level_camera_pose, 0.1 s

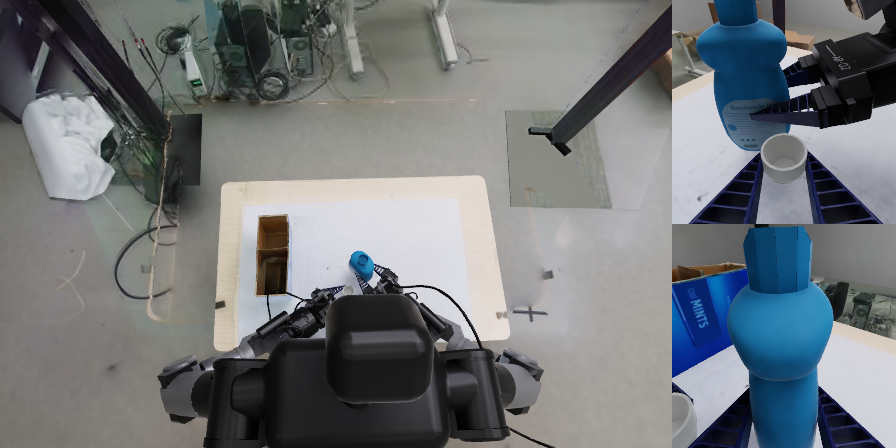R 97 1274 273, -66 20 72, 74 0 67, 49. L 51 1274 197, 76 30 58, 61 -1 -79, 37. Camera 1389, 1 95 31, 100 -1 0
R524818318434520572574500567049 L513819299576530558561499421037

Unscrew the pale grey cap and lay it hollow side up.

R524821318434520572574500567009 L513827298576531557560500420000
